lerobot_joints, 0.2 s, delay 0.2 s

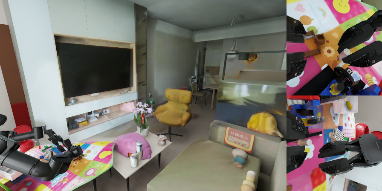R joints -42 -52 62 -92 -35 3 41, 465 -67 152, 17 86 -49, 99 -15 9, 13. L joints -47 31 -56 -89 -21 6 -61, 529 8 143, 23 -54 -81, -77 41 -49, 19. Camera -243 -1218 1021, 89 39 -24, 41 -91 0
{"right_j1.pos": -42.1, "right_j2.pos": -51.9, "right_j3.pos": 62.3, "right_j4.pos": -92.1, "right_j5.pos": -35.1, "right_j6.pos": 2.6, "right_j7.pos": 40.8, "right_grip.pos": 15, "left_j1.pos": -47.1, "left_j2.pos": 30.7, "left_j3.pos": -55.6, "left_j4.pos": -88.5, "left_j5.pos": -21.5, "left_j6.pos": 6.3, "left_j7.pos": -61.0, "left_grip.pos": 23}

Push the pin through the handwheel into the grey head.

{"right_j1.pos": -44.6, "right_j2.pos": -50.0, "right_j3.pos": 63.7, "right_j4.pos": -83.3, "right_j5.pos": -34.5, "right_j6.pos": -2.8, "right_j7.pos": 54.4, "right_grip.pos": 0, "left_j1.pos": -42.3, "left_j2.pos": 30.7, "left_j3.pos": -58.6, "left_j4.pos": -83.8, "left_j5.pos": -27.3, "left_j6.pos": 0.0, "left_j7.pos": -48.4, "left_grip.pos": 23}
